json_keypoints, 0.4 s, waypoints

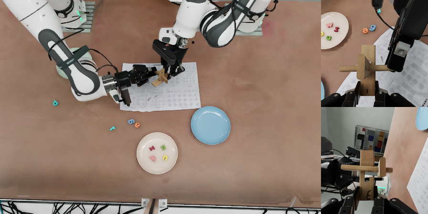R 431 -10 208, -33 94 -3, 16 3 -99, 27. L 440 50 189, 36 -26 -89, -76 -63 -12, 28. Camera 876 25 1043, -31 0 -95, -1 100 0
{"right": {"points": [470.9, -123.1, 211.1, 427.5, -10.5, 231.0, 435.3, -9.2, 184.2]}, "left": {"points": [396.3, 82.2, 296.2, 421.7, 35.2, 186.1, 458.4, 65.7, 192.0]}}

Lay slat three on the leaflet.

{"right": {"points": [463.6, -126.5, 232.5, 423.3, -13.2, 237.4, 426.3, -13.0, 217.7]}, "left": {"points": [394.9, 80.1, 296.9, 430.8, 41.5, 188.5, 446.2, 54.2, 191.0]}}
